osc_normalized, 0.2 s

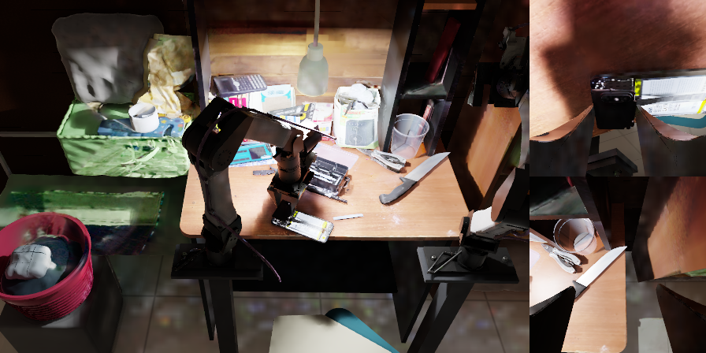R 274 -348 314, 84 3 -55, 1 -100 -3, 87. L 162 142 38, 11 -10 -99, -46 -89 4, 43. Camera -697 184 1033, 70 1 -72, 2 -100 0

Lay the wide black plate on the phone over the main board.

[0.000, 0.000, 0.000, 0.000, 0.000, 0.000, -1.00, -0.016, -0.018, -0.002, -0.004, 0.008, 0.008, 0.13]
